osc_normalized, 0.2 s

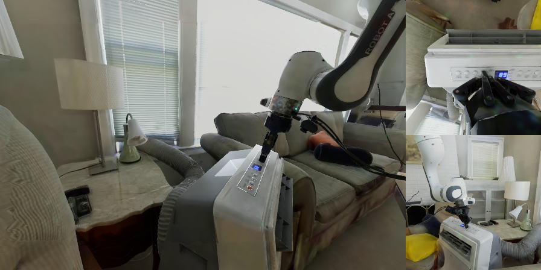R 526 140 273, 22 5 -98, -21 98 0, 0. Camera 343 688 494, 63 -74 -26, -76 -65 3

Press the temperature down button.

[-0.048, 0.204, 0.030, -0.006, -0.002, 0.014, 1.00]
